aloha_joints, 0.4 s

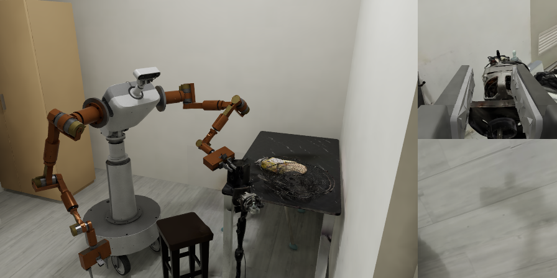R joints 116 -89 -68 -78 11 52 -8, 392 -428 -340, 12 0 -99, 1 -100 0, 84. L joints -56 66 54 -116 0 90 -128, 854 138 210, 96 -17 -21, -21 -96 -20, 20. Base. Camera 1726 -1078 920, -61 72 -34, 76 65 0
[-0.980, 1.147, 0.951, -2.027, 0.004, 1.569, -2.229, 0.24, 2.023, -1.553, -1.194, -1.370, 0.186, 0.913, -0.148, 1.00, 0.000, 0.000, 0.000]

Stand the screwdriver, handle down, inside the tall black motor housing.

[-0.975, 1.144, 0.937, -2.008, -0.008, 1.562, -2.206, 0.22, 2.023, -1.553, -1.194, -1.370, 0.186, 0.913, -0.148, 1.00, 0.000, 0.000, 0.000]
